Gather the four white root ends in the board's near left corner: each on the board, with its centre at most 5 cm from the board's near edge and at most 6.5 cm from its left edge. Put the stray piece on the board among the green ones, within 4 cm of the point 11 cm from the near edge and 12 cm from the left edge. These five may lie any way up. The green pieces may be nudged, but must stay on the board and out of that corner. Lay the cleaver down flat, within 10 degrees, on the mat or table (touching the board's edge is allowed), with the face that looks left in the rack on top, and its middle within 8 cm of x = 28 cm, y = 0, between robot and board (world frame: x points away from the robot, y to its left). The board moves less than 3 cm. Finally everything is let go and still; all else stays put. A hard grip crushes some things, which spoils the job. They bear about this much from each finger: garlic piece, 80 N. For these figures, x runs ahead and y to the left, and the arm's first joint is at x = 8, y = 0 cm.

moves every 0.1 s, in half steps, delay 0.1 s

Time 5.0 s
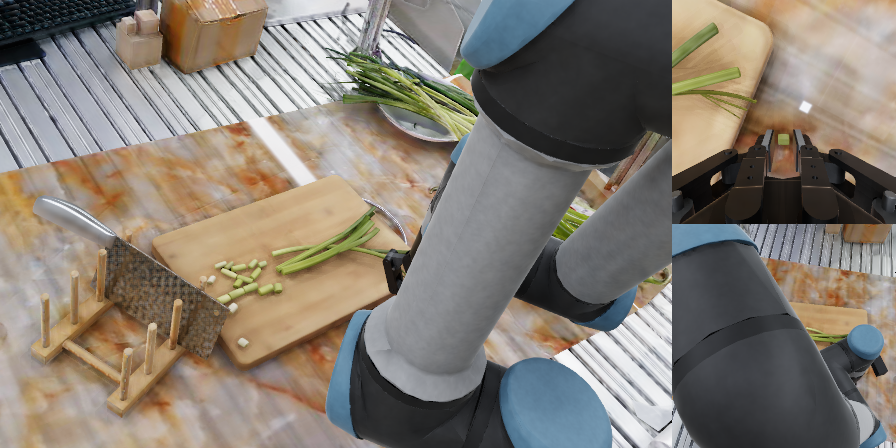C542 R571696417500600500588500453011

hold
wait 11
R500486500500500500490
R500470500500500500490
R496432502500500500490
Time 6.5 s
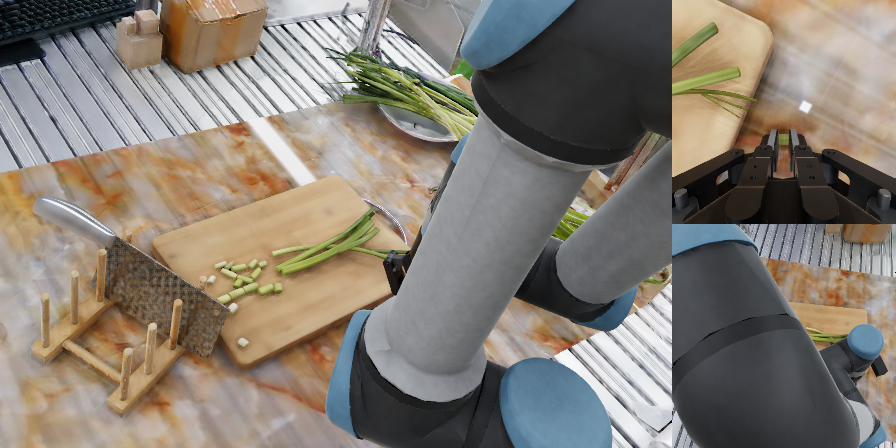C542 R570696417500600500588500453010

R493398503
R460394508500502500490
R426400511500506500490
R374428516500510500490
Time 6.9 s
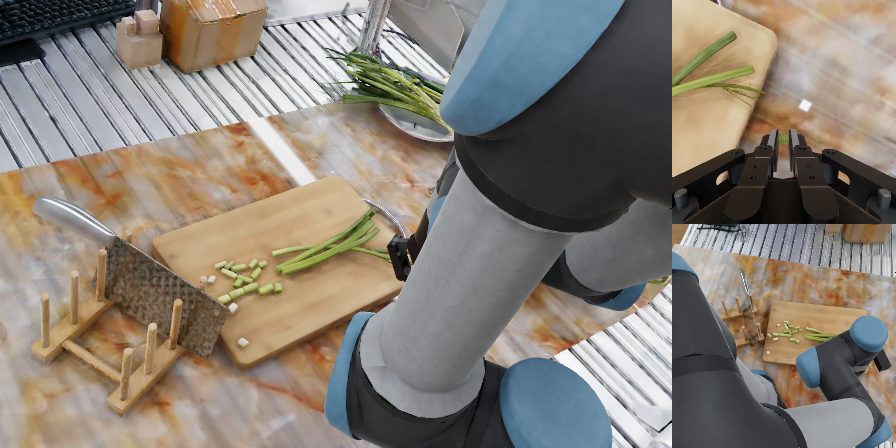C542 R568685417500600500588500453010

R334452519500512500490
R305472523502514499490
R285484523502516499490
R289498521502516499490
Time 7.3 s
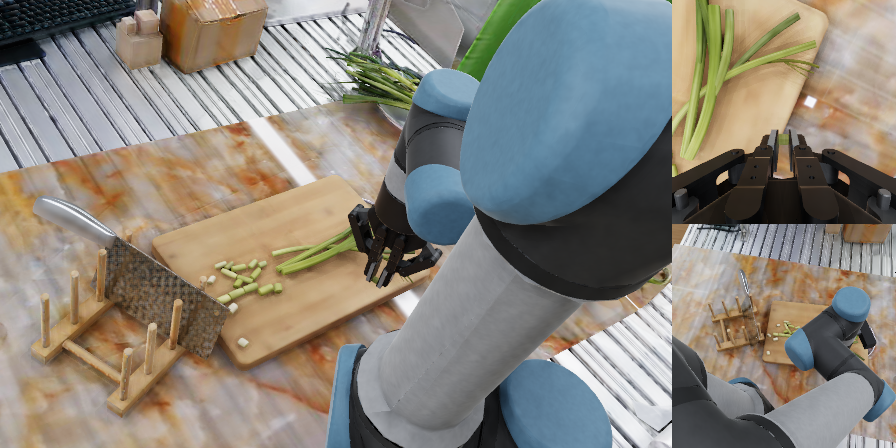C542 R548680420500600499586500448010

R297506522500516500490
R338532518500512500490
R377556512501508502490
R420562509
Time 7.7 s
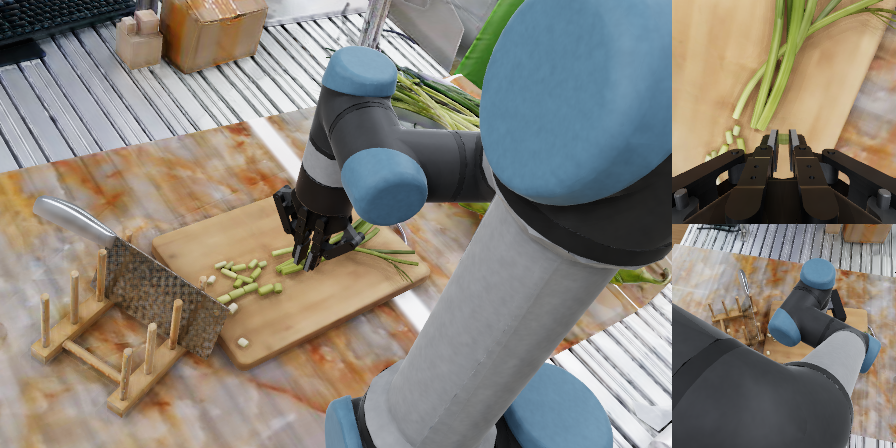C542 R526682422501600499582499443010

R454562506
R476544505
R487528504
R494514501500502500514
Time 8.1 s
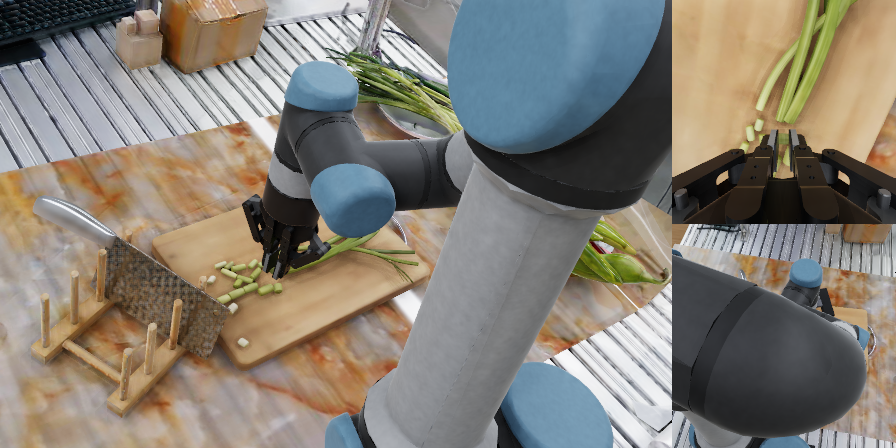C542 R521688423500600500582500443010

R496506500500502500509
R497504499500500500509
R498502501500500500509
hold
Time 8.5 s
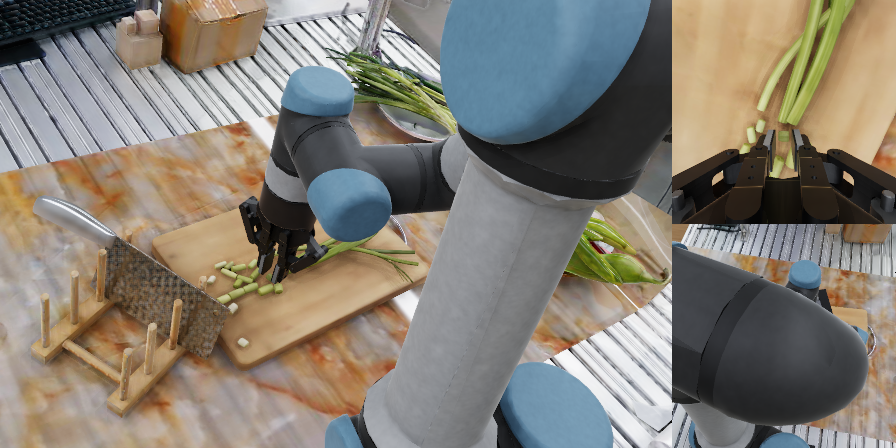C542 R520689423500600500582500442020

hold
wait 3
R500484500
R500470500
R487438500500496496538
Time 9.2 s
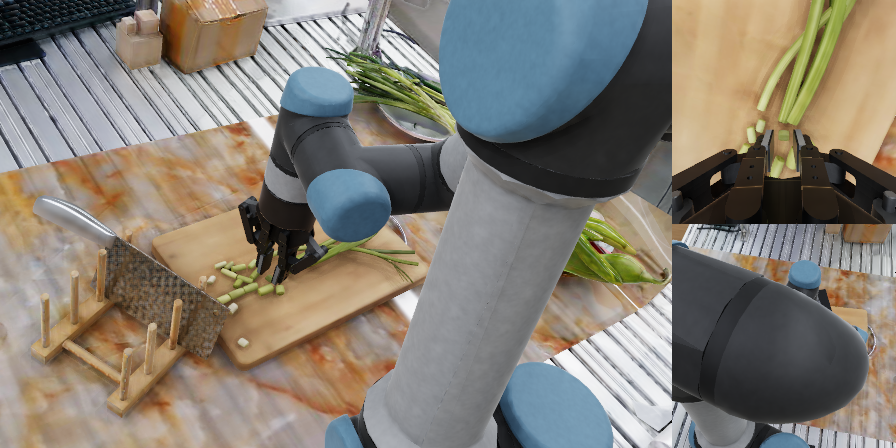C542 R520689423500600500582500442019

R475410499500492491538
R437402497499480479538
R404402493500468467538
R373410490499458456525
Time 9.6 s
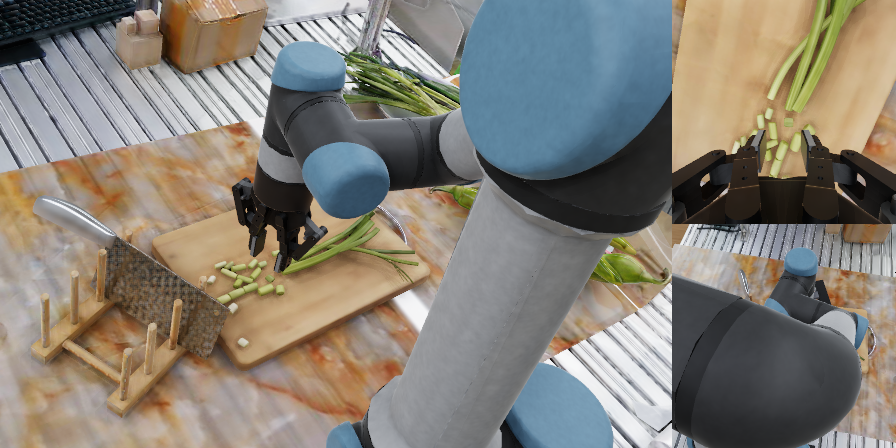C542 R515679422506600499585495447047

R353418488498450450510
R340424486498446445500
R334428486497444444500
R332432483498444441500
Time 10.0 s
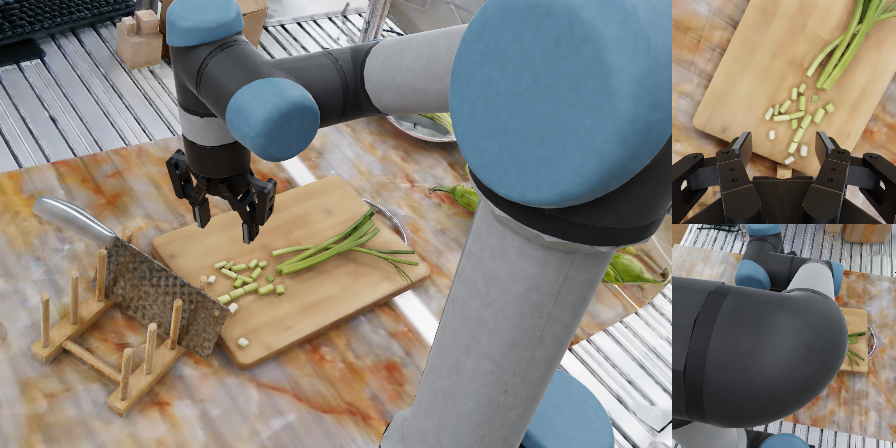C542 R498670421526596501591476465057

R332436478497442439500
R335444470498438436500
R339452464498436435500
R349466453498432430500
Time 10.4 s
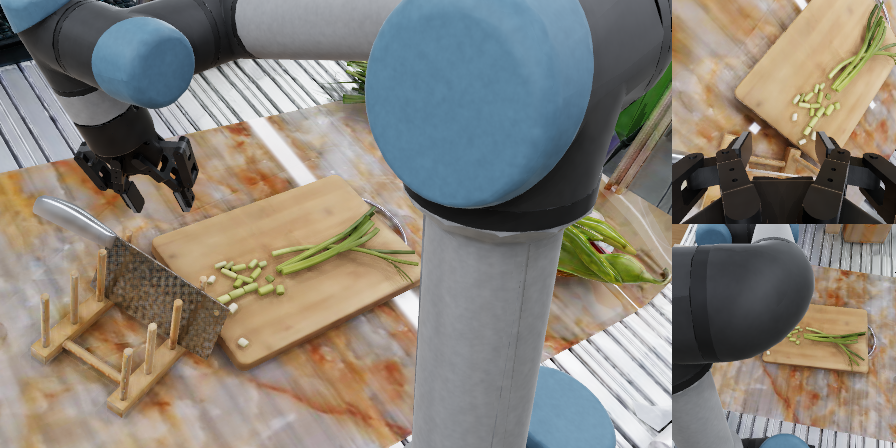C542 R478663419549587510587452488057

R355478443496430427500
R375498442495426425500
R389514444496424422500
R416534458495426425500
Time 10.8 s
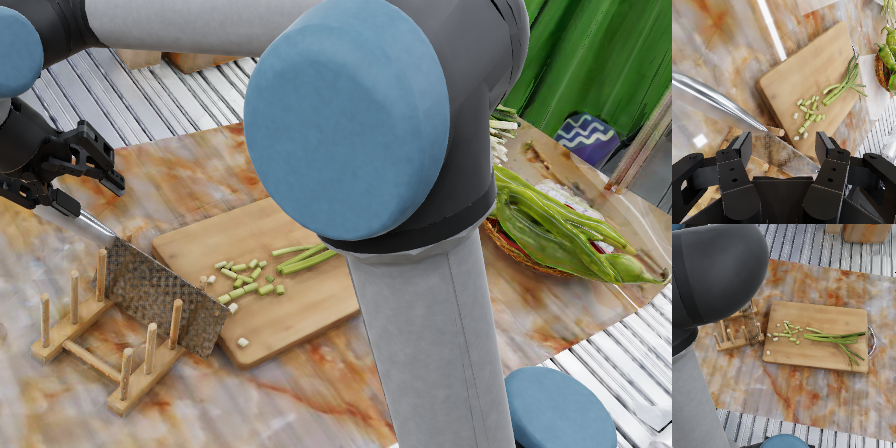C542 R461661412568569526568428513057

R437548470497430428500
R460558486496436436500
R478564495497444442500
R487556502498456454500
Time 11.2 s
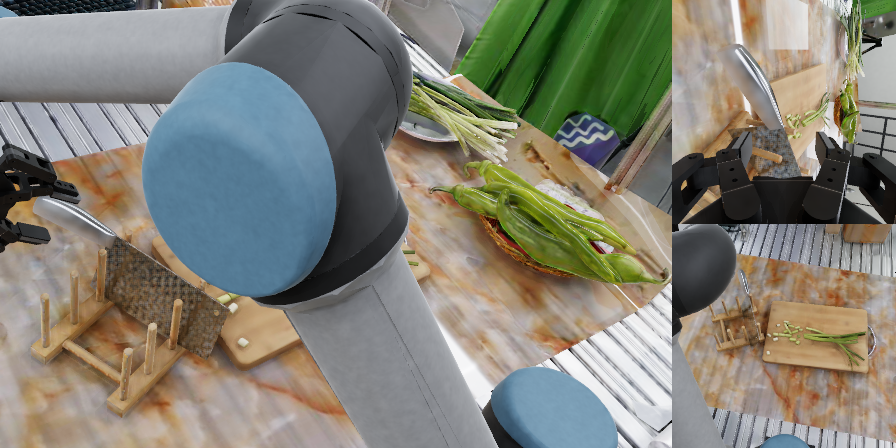C542 R454666409575548546539413529057

R495546504498466463500
R499532503498478477500
R501520502498486486500
R503512501498492492500
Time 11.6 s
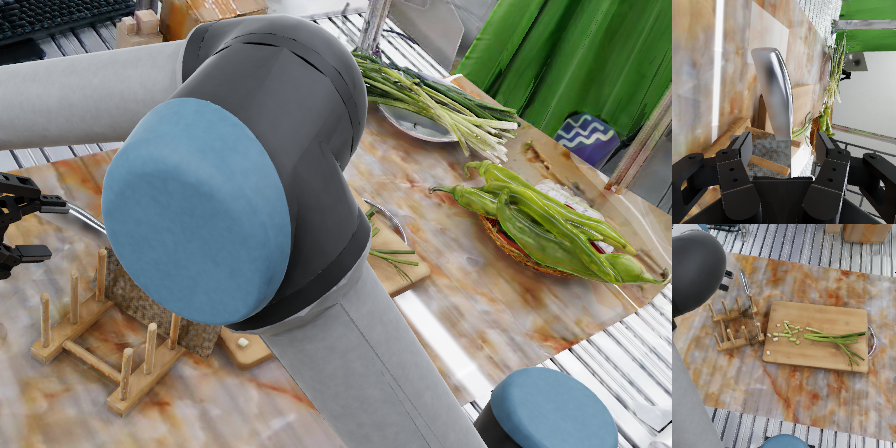C542 R453671409574539555522409534057

R503506501
R502504499
R502504499
hold
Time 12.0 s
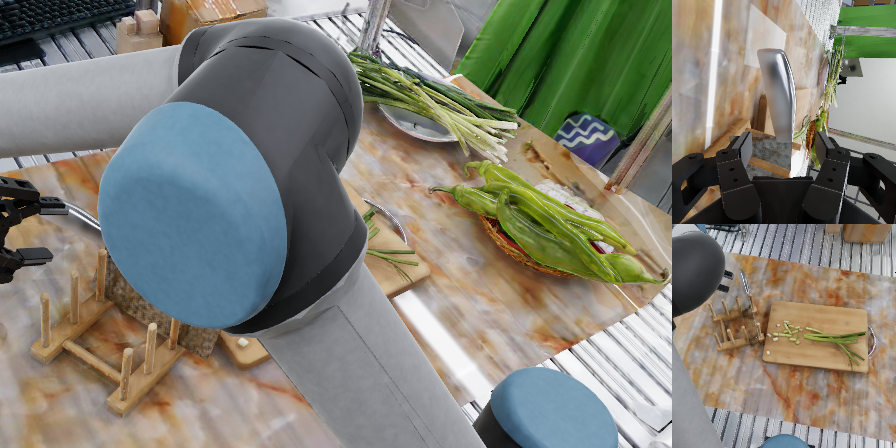C542 R453672410573538557520408535057

hold
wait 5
R511504510
R525512519
R543520535
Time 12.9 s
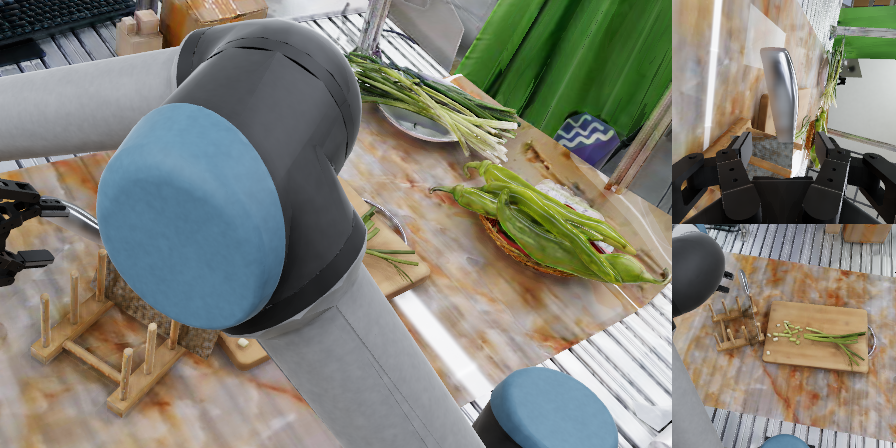C542 R454673410573537557520408535057

R560526547
R560524547
R555520545
R538510533501502502460
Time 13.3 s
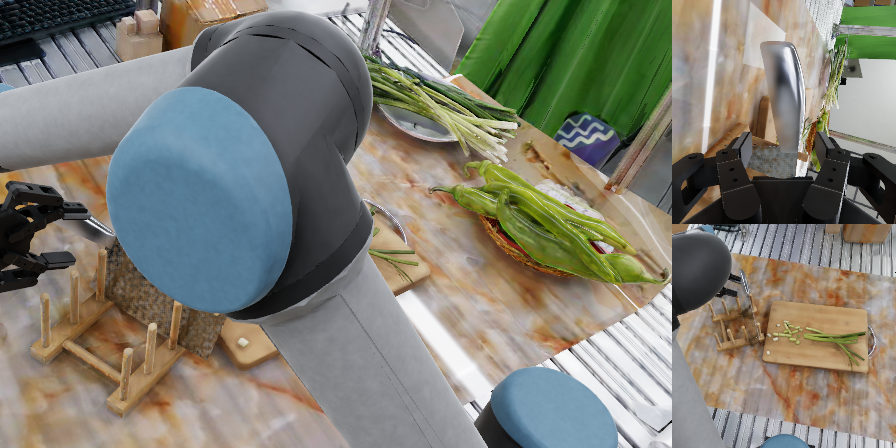C542 R461677414574537557519408535057

R524504522501502502460
R513498514501502502460
R506494508
R503492507501500502460
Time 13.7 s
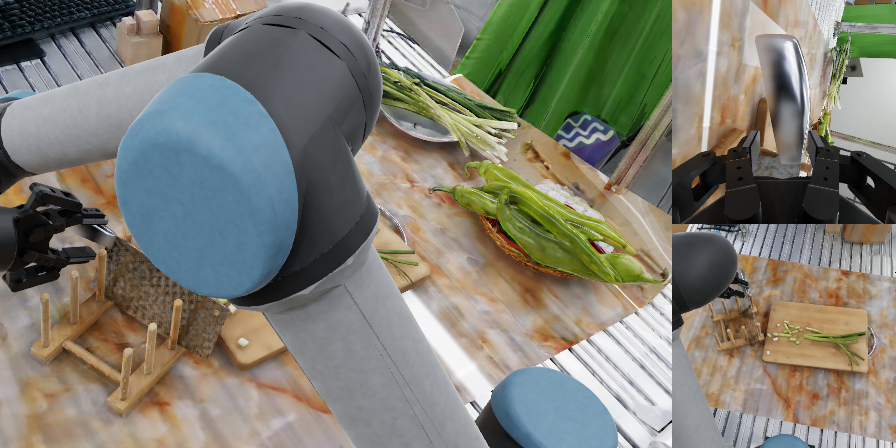C542 R463678416574537556519408535028

R503490505501500502472
R502494504501500502483
R501494502500500500483
R501496502500500500486
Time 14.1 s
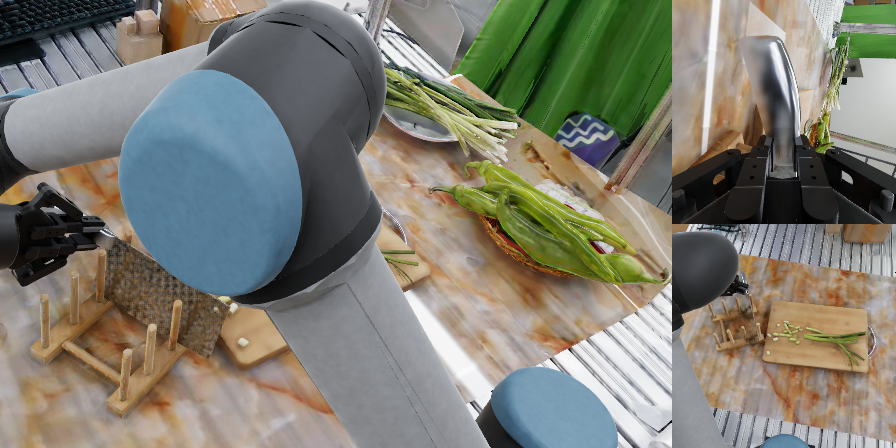C542 R464678417574537557520408535014

R501498502500500500486
R500498500500500500486
R501484502
R501470502
R503432505
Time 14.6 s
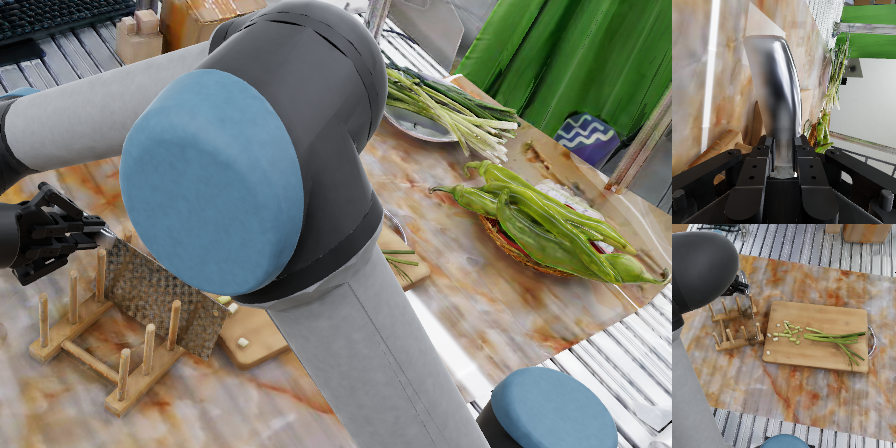C542 R464677417574537557519408535013

R503396507
R503362512
R506340513
R521350503492492502490
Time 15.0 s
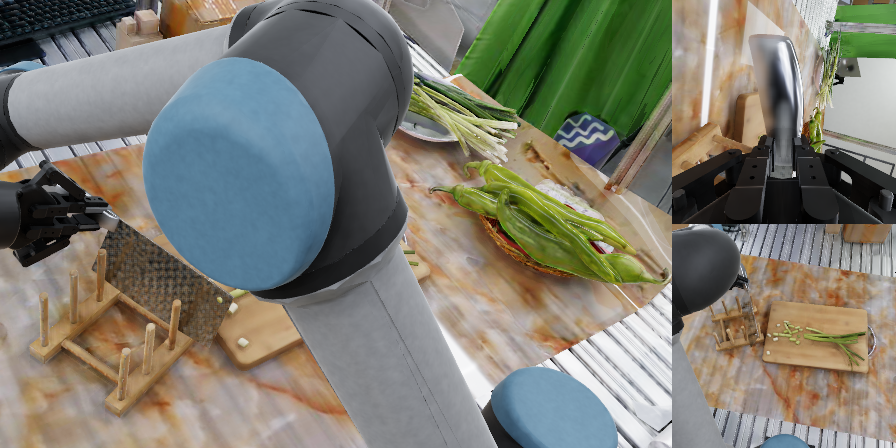C542 R464665418574537556519408535013

R538368495483486501490
R566418475467472500490
R593462458453460500490
R613502444442448499490
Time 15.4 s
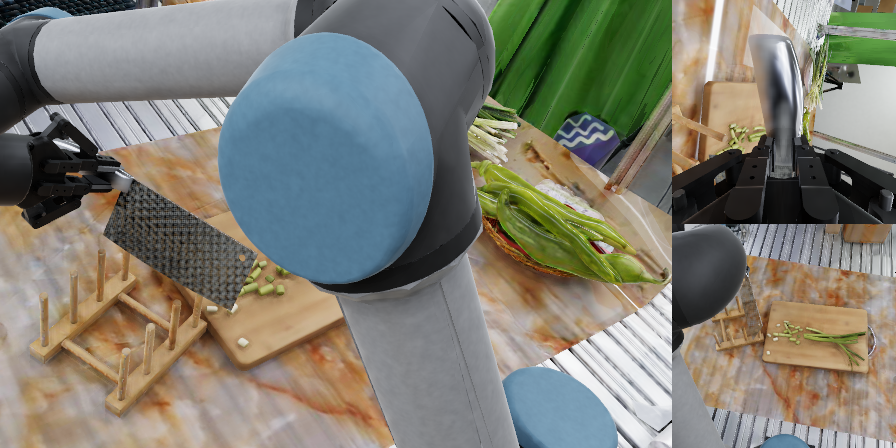C542 R470651416569543558517412545013

R628528434435442498490
R635544429433438499490
R639552425430436498490
R640556422430436498490
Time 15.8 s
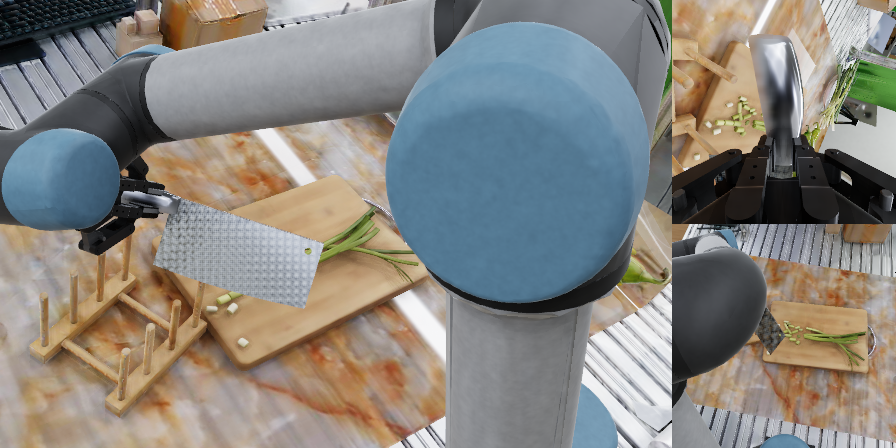C542 R485655408556559559502428569013

R640558422428436499490
R640558422428434499490
R639558420428434499490
R637558421429434501490
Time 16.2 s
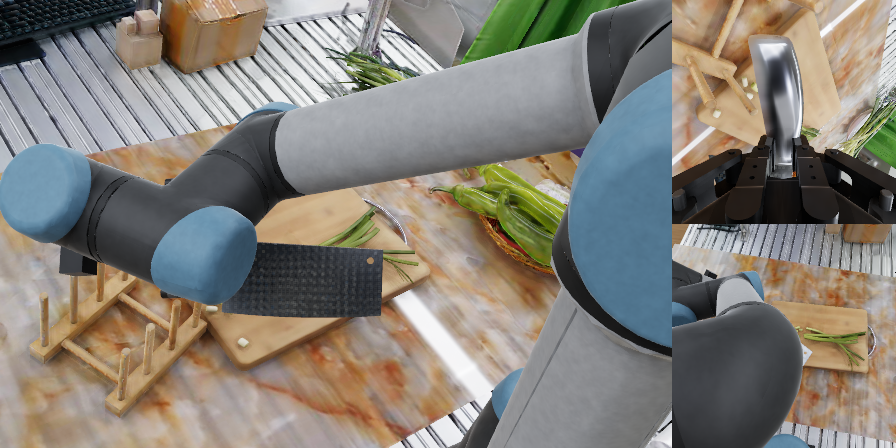C542 R503662399542575551481452586013

R636558419429434501490
R635564420429436501490
R633568421431438500490
R618584430440444500490
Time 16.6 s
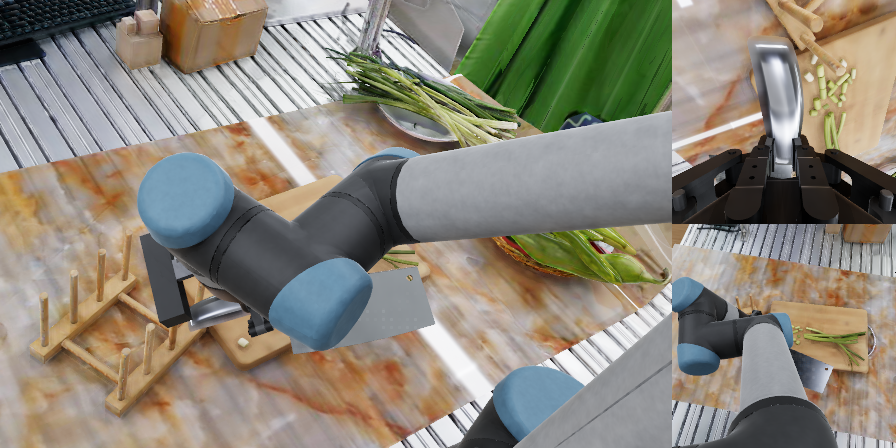C542 R520669389530588536457479588013

R601596438447452501490
R573608454461464501490
R549612468474476501490
R529602482485486501490
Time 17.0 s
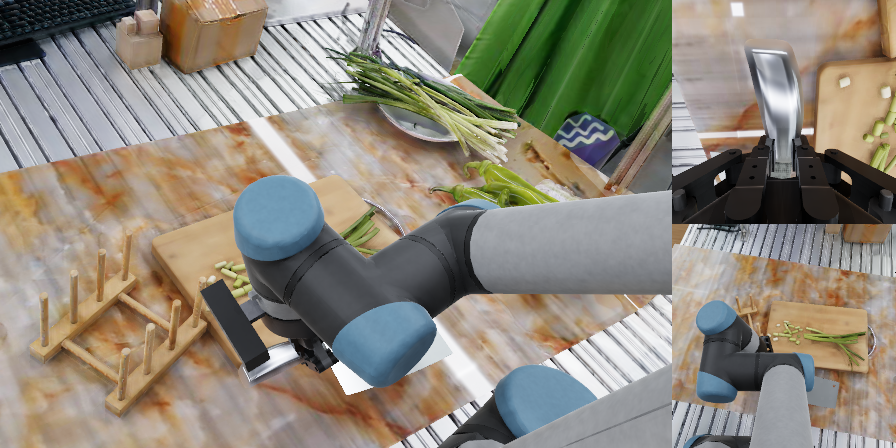C542 R531681383525594522441497580013

R515590490491492500490
R508574494496496500490
R505560496
R501542497
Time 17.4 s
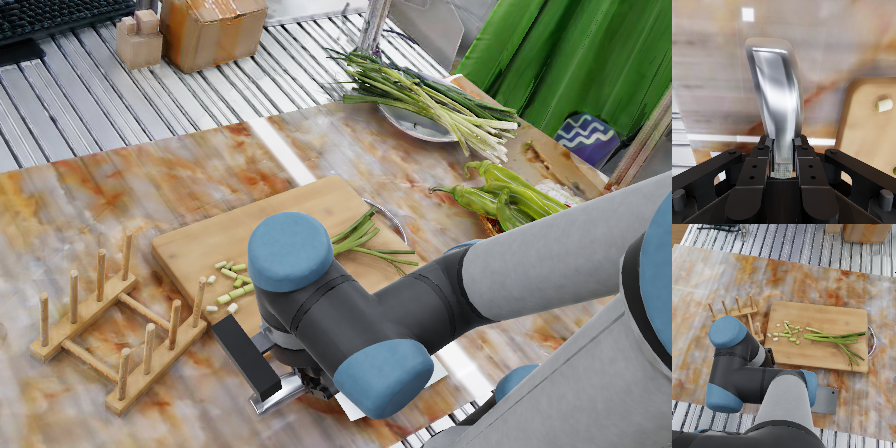C542 R533691381524595520438500578013

R501526497
R500514500498500501525
R500508500498500501525
R500504500500500500525
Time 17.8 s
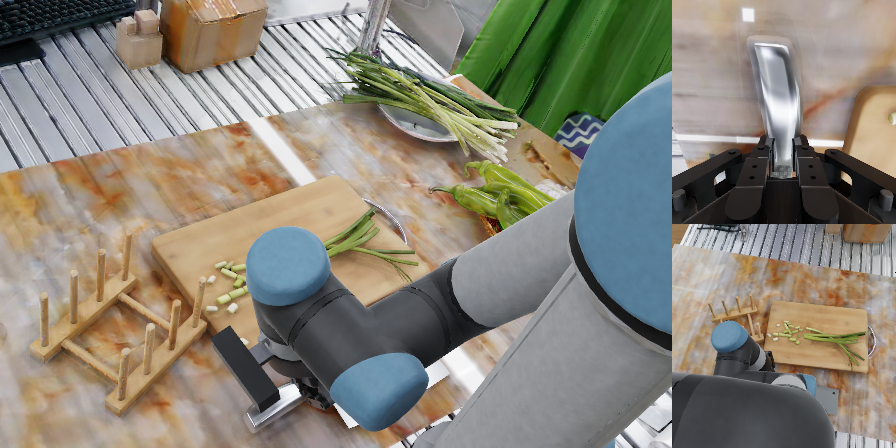C542 R533694381524595520438500578013

R500504500500500500525
R500502500500500500517
hold
hold
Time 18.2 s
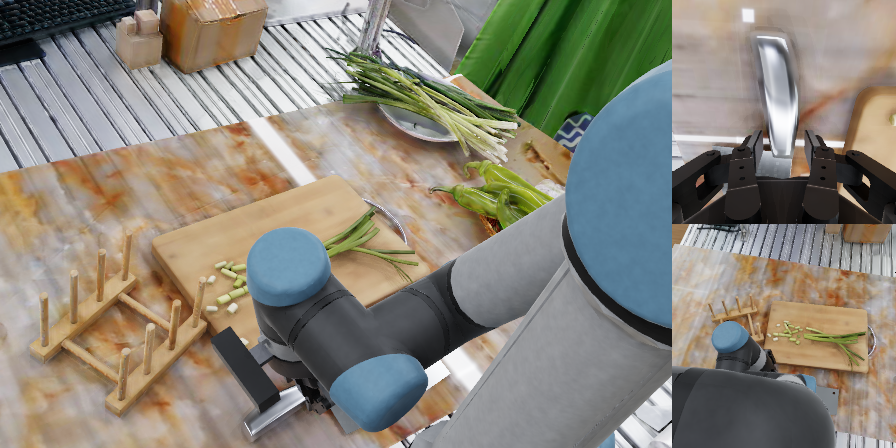C542 R533695381524595519438500578038

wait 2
R500488500
R500474500
R496452502500504500500
R494432505499506503500
R479432521499526507490
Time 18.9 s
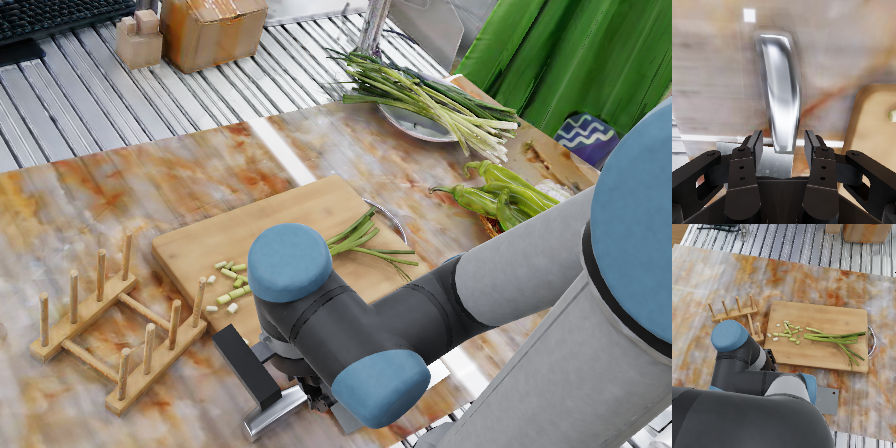C542 R534692381524595519438500579038

R464438537498544514490
R447452556497568521490
R434464571498586528490
R424480583498598532500
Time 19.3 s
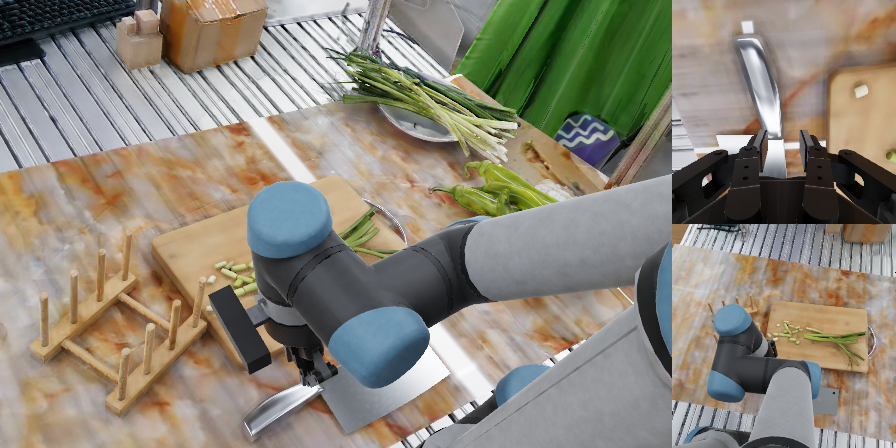C542 R529685385522597513455498589028

R419492590496604533500
R421504589496604533500
R422512588496600533500
R431516578496588529500
